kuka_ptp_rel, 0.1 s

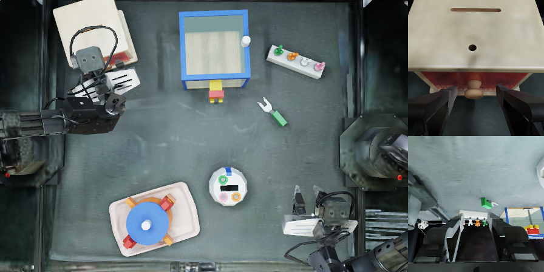R joints 49 4 32 -30 92 149, -90 -251 115, 73 2 -68, -1 100 2, 34. L joints 13 6 44 58 62 -135, 214 244 62, 71 23 -66, 32 -95 1, 47. Camera 0 -2 870, 5 0 -100, 1 -100 0

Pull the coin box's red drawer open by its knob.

R: GRIP(34.5)
L: GRIP(47.9)
